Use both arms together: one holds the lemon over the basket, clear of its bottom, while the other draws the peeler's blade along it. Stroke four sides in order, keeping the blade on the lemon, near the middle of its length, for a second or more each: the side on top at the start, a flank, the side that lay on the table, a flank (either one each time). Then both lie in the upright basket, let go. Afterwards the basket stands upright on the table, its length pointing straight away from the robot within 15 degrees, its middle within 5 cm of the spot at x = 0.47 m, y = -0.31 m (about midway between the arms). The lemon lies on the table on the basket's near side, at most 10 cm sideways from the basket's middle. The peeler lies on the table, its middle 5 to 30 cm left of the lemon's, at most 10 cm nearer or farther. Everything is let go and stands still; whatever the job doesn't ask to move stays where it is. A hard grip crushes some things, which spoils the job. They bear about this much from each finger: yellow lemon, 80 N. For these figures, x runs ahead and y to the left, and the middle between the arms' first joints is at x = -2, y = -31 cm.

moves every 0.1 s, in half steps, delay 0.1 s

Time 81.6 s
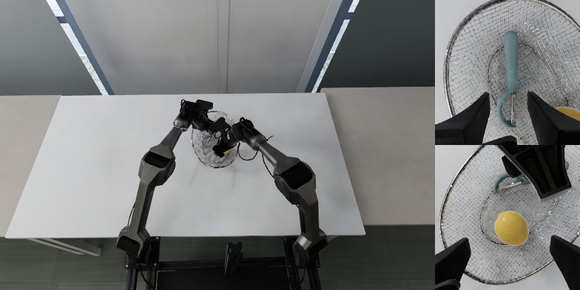C560 R500738389472592527565498576094 L486747413519594528591493460046

R497544512503504497500 L520522515506494496500
R499562513500504496500 L524534521507490494500
R501552507 L519530517506492496500
R500550504 L515534515503494497500
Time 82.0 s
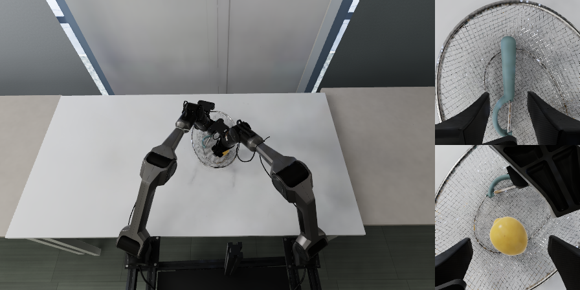C560 R499742392473592530566495575090 L488749414520593531592493461046

R498544506499502497500 L511536516
R496544505 L509538515
R499534502 L507526514
R500530500 L507518514505498498500
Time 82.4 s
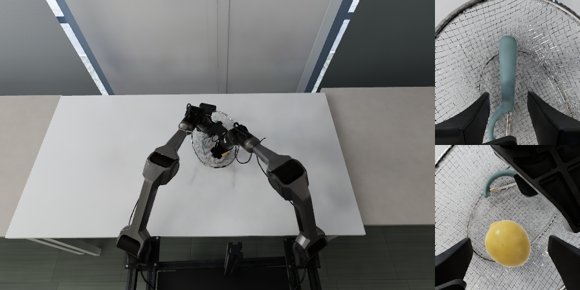C560 R498750394474592530567494574090 L490756416520593531593493463046

R500526500 L507516514505498498500
R500526500 L507516514505498498500
R500524500 L507520509
R501518498 L505514509
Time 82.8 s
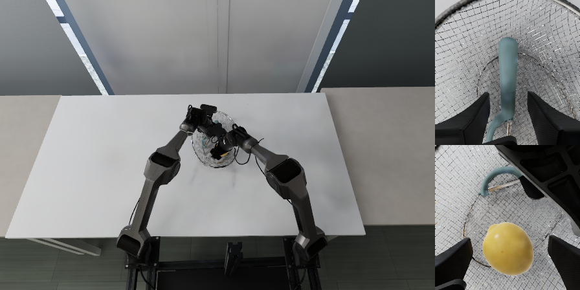C560 R498753394475592530567494574090 L491758417520593532593493463046

R501516498 L505512509
R500516500 L504512511
R500516500 L504512511
R501512498498500499495 L504506511
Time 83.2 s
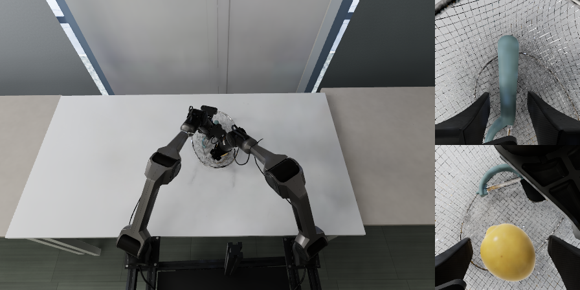C560 R498755395475592530567494574090 L491761417520593532593493463046

R499506497500500500495 L503502508
R499502497500500500491 L503500508503498497488
R501502498500500500493 L504502506503498497488
R502504496498500499488 L502502505503498499486
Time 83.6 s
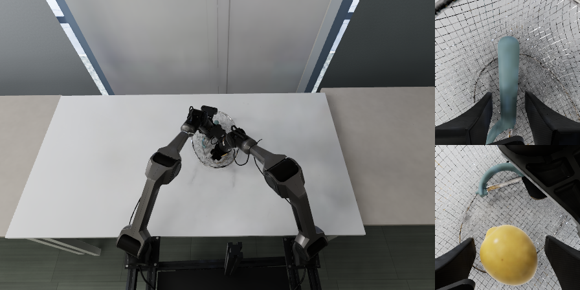C560 R497756395475592530567494574081 L491761418520592533593493463037

R503504497498500499491 L501502503501498498491
R503504497498500499460 L500504500498500499470
R503504497498500499460 L500504500500500500474
R503504497498500499460 L498504499500500500482
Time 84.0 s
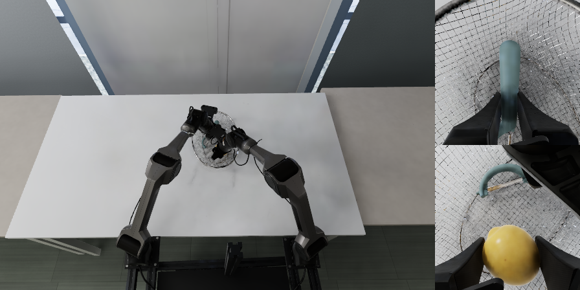C560 R497756395475592530567494574056 L492761418520592534593493464019

R503504497498500499460 L498504499500500500482
R503504497500500500460 L499504497498500499482
R503504499500500500460 L499504497
L499504497
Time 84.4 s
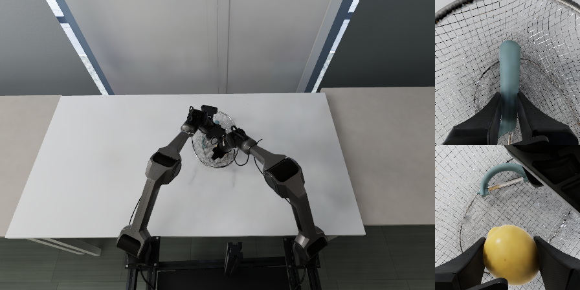C560 R497756395475592530567494574055 L492761419520592534593493464019

L499504497
L499504497
L499504497
L499504497
hold
L501504498
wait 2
R503492497 L500494496
R504484495 L498486495
R503460484499502502490 L492462483496498500490
R502436475498502506490 L487438475494496499490
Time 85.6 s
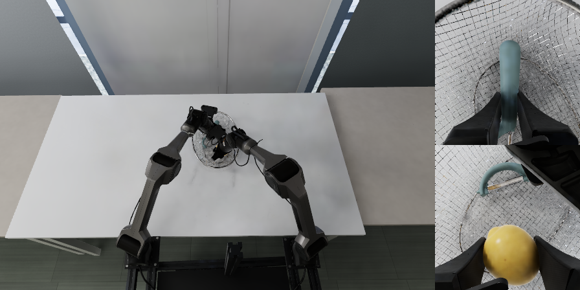C560 R498756394475592530567494574055 L492761418521592534593492464019

R495412450498506514490 L479412447488488493490
R487394435500510524490 L473390432484480487490
R483404429501512527490 L468392432486476483490
R480418430502510525490 L463404438485474485490
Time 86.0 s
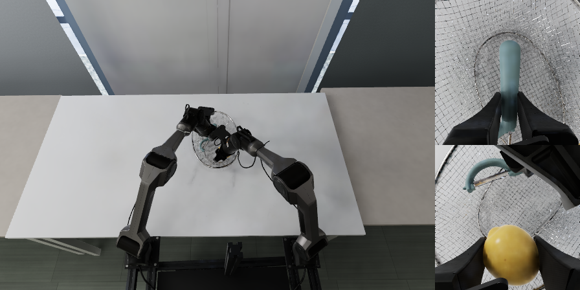C560 R500746385472592528570500572055 L489752408521595525594487470019

R481444459505506518490 L473432462491482490490
R485450463507502514490 L469444465493482491490
R490452458508500512490 L463446460493480491490
R499454447509494508490 L449446456494474489490
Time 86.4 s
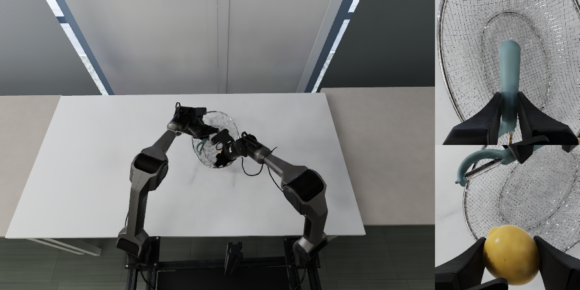C560 R500739375467590527571505570055 L484743399524595519596480482019

R502456444511488505490 L440444463498470490490
R508466447512482498490 L435454470503470493490
R511474450514476493490 L430462476507470494490
R510486456514474488490 L432478475512474497490
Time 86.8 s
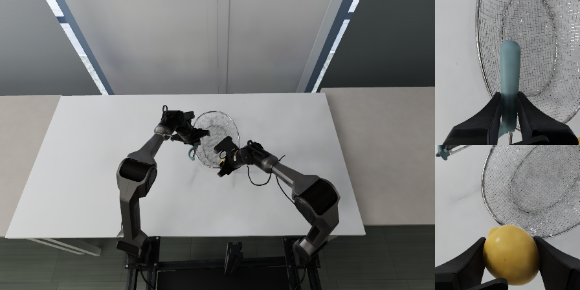C560 R503736366466590527568504573055 L476739391524596516597476496019

R510494461514472487490 L436488472515478500490
R500502470511480490490 L450500465518490503490
R492506477509486493490 L460508461518498508490
R480510487507494499490 L473516458519510511490
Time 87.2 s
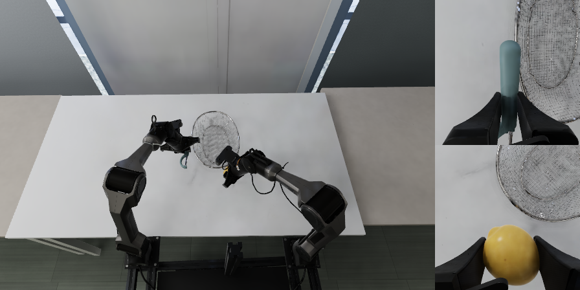C560 R507738356471593524557496582055 L465741382521595521597477507019

R472510494506502502490 L482520455520518513490
R463514499504508506490 L491522455522526514490
R461522500501510507490 L500522454521530516490
R460528502500512511490 L504524456521532516490
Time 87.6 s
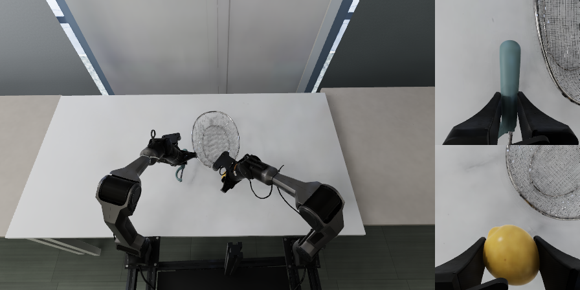C560 R504742353473593524558496581055 L462748371517595524598483498019

R458530501498514510490 L506526457520534513490
R457534503500514511490 L505530463519532511490
R457540503499514513490 L505534467519532511490
R462540507500510509490 L506532485517522507490
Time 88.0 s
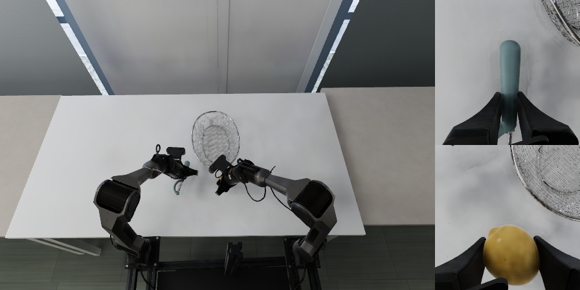C560 R500750352472593523564500577055 L461757360515595526598490481019

R467540510501506507490 L508530501515516505490
R474530510503504508490 L507522514513510501490
R476520509506502507490 L508520517509506500490
R479506508506502507490 L506508516507504499490
